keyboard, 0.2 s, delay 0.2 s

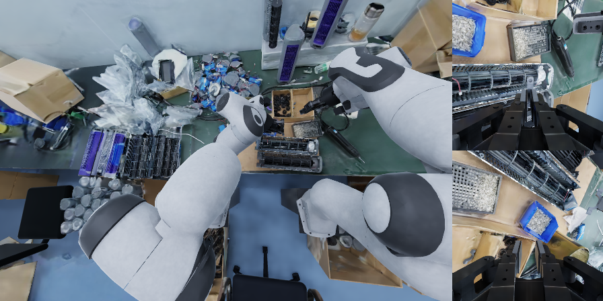R 227 737 345, -55 83 -3, -78 -53 -34, 18. L 110 731 256, 63 78 -5, 78 -63 -2, 5. Camera 939, -17 96 23, 98 17 0

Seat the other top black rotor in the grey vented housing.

R> d4 f12 w16 i3 q6 l4 L> a11 f13 s15 i1 e1 j5 x5
